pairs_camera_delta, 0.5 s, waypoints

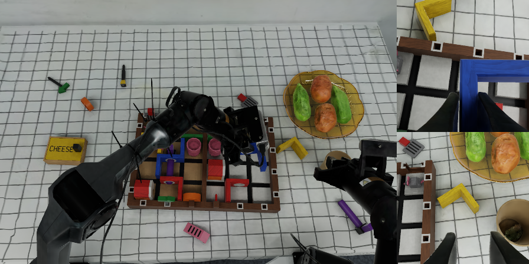R 297 65 660, 0 -29 96, 100 8 2, 23. L 121 34 754, 59 38 71, 7 86 -51, 12. Camera 866, 2 -42 -91

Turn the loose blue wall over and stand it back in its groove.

R: position x=+5 y=+1 z=+5 rotation rx=+0.0 ry=+1.8 rz=-0.9 grip=-1 | L: position x=+1 y=+21 z=+62 rotation rx=+6.2 ry=-1.7 rz=+7.8 grip=-12
